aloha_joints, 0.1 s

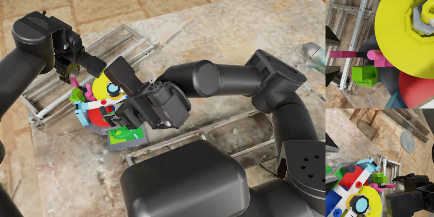R joints -70 -33 57 -131 -137 40 -79, 359 53 318, 51 51 -69, 62 -77 -12, 37. L joints 77 157 75 -62 -4 -8 -82, 607 155 233, 19 18 -97, -68 73 0, 32. Camera 12 44 877, 48 -18 -86, -35 -94 0
[1.345, 2.735, 1.309, -1.090, -0.064, -0.133, -1.428, 0.30, -1.227, -0.581, 1.000, -2.286, -2.398, 0.690, -1.379, 0.35]

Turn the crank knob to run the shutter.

[1.345, 2.734, 1.309, -1.090, -0.064, -0.133, -1.428, 0.30, -1.330, -0.586, 1.095, -2.256, -2.382, 0.673, -1.337, 0.36]
